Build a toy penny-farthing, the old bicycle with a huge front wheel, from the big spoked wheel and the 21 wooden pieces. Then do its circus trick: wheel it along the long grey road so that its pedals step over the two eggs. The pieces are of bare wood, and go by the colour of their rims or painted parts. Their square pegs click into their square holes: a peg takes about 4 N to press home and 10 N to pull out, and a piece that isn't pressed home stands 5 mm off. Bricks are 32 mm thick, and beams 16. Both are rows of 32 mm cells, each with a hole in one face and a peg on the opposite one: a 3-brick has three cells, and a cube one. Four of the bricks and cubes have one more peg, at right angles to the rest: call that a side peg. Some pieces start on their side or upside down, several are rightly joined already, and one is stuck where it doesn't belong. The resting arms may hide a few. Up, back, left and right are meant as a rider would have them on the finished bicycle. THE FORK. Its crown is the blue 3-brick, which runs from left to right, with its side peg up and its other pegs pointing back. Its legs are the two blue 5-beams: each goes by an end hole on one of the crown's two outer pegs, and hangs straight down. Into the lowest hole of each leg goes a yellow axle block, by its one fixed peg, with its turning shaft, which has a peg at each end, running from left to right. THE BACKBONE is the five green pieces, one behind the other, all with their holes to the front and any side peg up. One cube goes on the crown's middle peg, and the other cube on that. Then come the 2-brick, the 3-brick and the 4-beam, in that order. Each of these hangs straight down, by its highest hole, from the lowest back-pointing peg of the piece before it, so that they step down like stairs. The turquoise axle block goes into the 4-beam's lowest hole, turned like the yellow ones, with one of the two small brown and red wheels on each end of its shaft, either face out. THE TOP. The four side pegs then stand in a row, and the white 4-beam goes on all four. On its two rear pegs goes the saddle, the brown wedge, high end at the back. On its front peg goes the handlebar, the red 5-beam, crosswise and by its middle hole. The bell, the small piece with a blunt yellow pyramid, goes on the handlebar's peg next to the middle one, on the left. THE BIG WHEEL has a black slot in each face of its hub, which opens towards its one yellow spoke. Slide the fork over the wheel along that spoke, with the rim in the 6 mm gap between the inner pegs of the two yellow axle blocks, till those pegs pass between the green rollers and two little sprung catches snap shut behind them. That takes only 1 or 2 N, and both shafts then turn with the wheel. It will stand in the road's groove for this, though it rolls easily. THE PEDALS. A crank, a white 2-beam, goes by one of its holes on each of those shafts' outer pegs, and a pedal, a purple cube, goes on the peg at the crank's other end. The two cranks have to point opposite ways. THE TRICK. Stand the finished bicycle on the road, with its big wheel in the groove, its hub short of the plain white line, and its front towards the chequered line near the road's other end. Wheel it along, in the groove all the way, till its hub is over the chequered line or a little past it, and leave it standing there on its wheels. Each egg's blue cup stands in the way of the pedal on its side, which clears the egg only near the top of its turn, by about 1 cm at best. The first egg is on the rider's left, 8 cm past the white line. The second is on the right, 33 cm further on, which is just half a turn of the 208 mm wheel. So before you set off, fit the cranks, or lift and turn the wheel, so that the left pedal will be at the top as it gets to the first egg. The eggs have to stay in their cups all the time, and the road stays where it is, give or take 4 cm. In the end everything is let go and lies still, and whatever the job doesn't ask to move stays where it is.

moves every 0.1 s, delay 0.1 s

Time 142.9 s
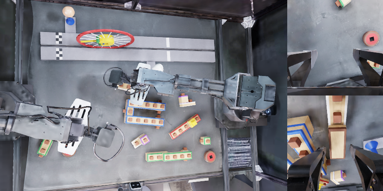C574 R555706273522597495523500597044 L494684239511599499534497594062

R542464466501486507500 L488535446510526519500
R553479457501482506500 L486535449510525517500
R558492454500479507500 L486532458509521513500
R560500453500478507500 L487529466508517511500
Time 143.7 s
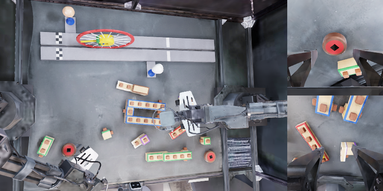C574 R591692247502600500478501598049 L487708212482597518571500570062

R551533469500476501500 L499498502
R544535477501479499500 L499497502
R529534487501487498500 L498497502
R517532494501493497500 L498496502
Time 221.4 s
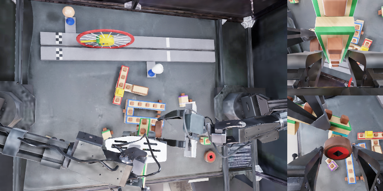C574 R553655238422563501516518597051 L541651235543589515590457496031

R496498502
R496500501
R498500502
R498499502 L501498500
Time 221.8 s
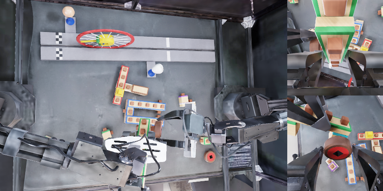C574 R553655237422563501516518597051 L541652235543589516590457496031

R498499502 L501498500
R498499502 L502499501
R498500502 L501498501
R498500502 L501498501
R498499502 L501498501
R498499502 L501498501
R498499502 L501499501
R498500502 L501498501
R507496502499500500490 L502498501
R515492503498500500490 L502498501
R514493503 L501498501
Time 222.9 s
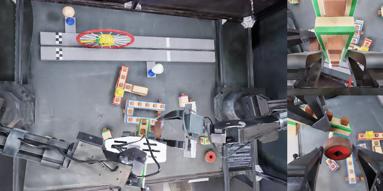C574 R553654237422563500516519597051 L541652235543589516590457495031

R510497503
R506501503
R505502503
R505502503
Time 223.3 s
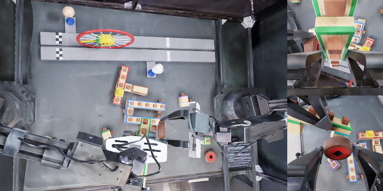C574 R555653237422562499516521597051 L542651235544588516590456495031

R505502503
R501503503
R497503503
R494504502
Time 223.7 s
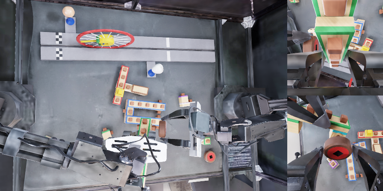C574 R555653238422563500516520597051 L541652235543589516590457495031

R491504501
R490505500
R489503500
R491500500
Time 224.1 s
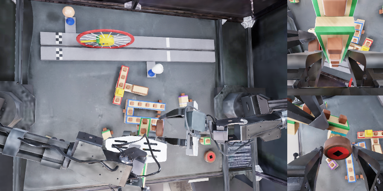C574 R554655238423564500516520597051 L541652235543589516590457495031

R494499500
R495497500
R496498500
R496498500
R496498500
R496497500 L502498500
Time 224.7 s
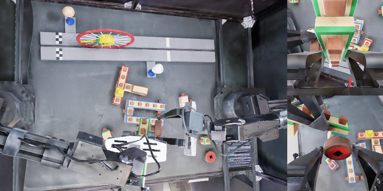C574 R553656238423564500516520597051 L541652235543589516590457496031

R497498500 L501499500
R498499501 L502499500
L502499499
L502499499
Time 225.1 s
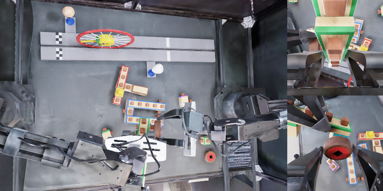C574 R552655238422563499516521597051 L541652235542589516591458496031

L502499499
R500501502 L502498498
R500502502 L501499498
R500502502 L501499498
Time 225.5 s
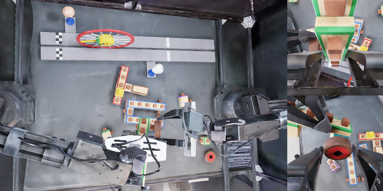C574 R552654238422563499516521596051 L541652235542589516591458496031

R500502502 L502498498
R500502502 L502498498
R500502502 L501499498
R503500502 L501499498
R506499501 L501499498
R509497501 L501499498
R512497500 L501499498
R510499500 L500500497
R508501499 L498501498
R506502498 L498501500
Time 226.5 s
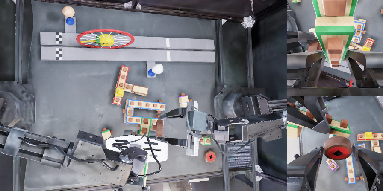C574 R553653239422562500516520597051 L542651235544588516590456495031

R506502498 L498501500
R506502498 L498501500
R505502498
R503501499
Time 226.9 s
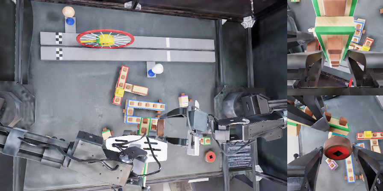C574 R554653239422563500517520597051 L542651236544589516590457496031

R502501498
R501500498
R501500498
hold
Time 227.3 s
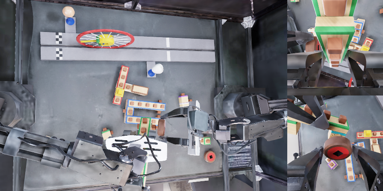C574 R555653239422563500517520597051 L541651236543589516590457496031

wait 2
R501500500512494499490
R502500499523488498490
R502499498531483497490
R501497498532482497490
